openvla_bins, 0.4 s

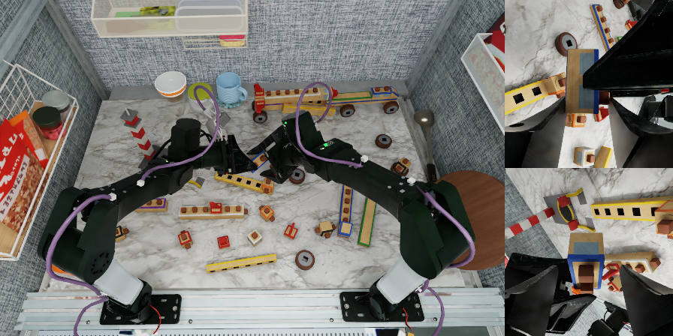R 19 -17 845, -50 -4 87, 51 79 33, 69. L -10 -9 839, 86 -14 48, 49 4 -87, 43. Camera 859, -2 -54 -84

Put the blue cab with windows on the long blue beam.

127 129 129 128 128 128 209 128 128 128 128 128 128 0
